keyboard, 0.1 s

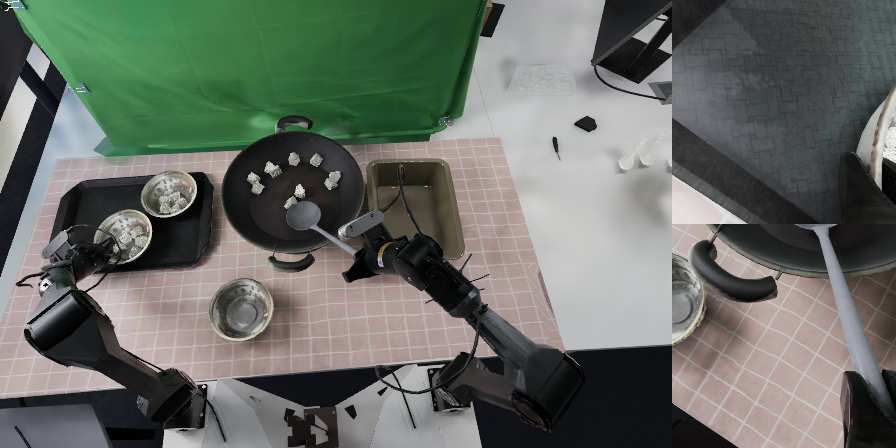R 47 773 325, -35 86 37, 82 8 57, 15. L -617 985 431, -12 78 61, 73 -35 59, 10. Camera 1026, -1 89 46, 100 1 0

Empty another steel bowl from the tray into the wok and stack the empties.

R> x15 L> r6 x10
